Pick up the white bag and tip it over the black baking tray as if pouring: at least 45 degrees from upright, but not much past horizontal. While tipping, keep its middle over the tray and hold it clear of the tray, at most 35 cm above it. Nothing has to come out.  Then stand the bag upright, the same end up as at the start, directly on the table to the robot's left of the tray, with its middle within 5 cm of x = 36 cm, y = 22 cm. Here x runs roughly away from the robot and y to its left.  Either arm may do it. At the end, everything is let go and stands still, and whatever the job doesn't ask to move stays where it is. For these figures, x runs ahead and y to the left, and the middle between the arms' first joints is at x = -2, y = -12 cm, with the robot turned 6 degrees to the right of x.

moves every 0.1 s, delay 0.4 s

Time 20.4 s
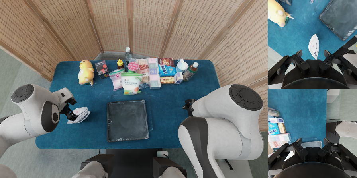C567 R563645273500600501494501400085e558563153 L408672286499600503569503428085e440555184

L502498498
L502500499
L501500499
hold
hold
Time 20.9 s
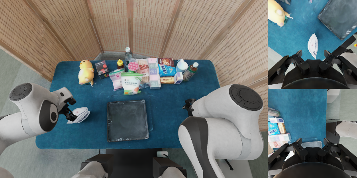C567 R563645273500600501494501400085e558563153 L408670285500600501569501427085e441556182

hold
hold
hold
hold
hold
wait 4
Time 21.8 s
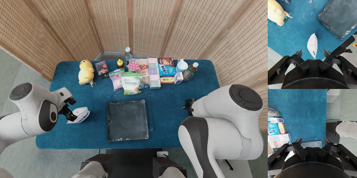C567 R563645273500600501494501400085e558563153 L408670285500600500569500428085e441556182

hold
hold
hold
hold
hold
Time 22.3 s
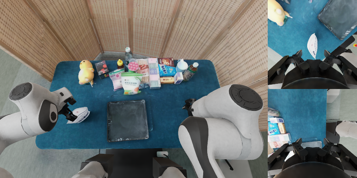C567 R563645273500600501494501400085e558563153 L408670285500600500570500428085e441556182

hold
hold
